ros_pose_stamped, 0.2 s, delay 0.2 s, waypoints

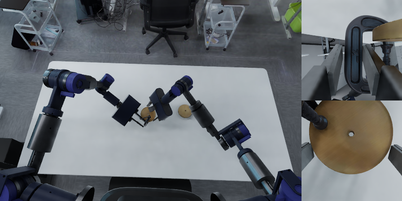R 486 16 110, 0 36 -93, 89 43 17, 89. L 414 63 112, -43 -78 -46, 84 -53 12, 23. Camera 17 15 1236, 44 1 -90, 5 -100 1
right_pose: {position: {x: 0.4857, y: 0.0156, z: 0.1103}, orientation: {x: -0.511, y: -0.840, z: -0.158, w: 0.094}}
right_gripper: {position: 0.0887}
left_pose: {position: {x: 0.4144, y: 0.0632, z: 0.1118}, orientation: {x: 0.762, y: 0.383, z: -0.429, w: 0.298}}
left_gripper: {position: 0.0227}

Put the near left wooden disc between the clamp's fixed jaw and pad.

right_pose: {position: {x: 0.4859, y: 0.0170, z: 0.1109}, orientation: {x: -0.519, y: -0.834, z: -0.162, w: 0.097}}
right_gripper: {position: 0.0479}
left_pose: {position: {x: 0.4170, y: 0.0614, z: 0.1135}, orientation: {x: 0.759, y: 0.388, z: -0.425, w: 0.304}}
left_gripper: {position: 0.0000}
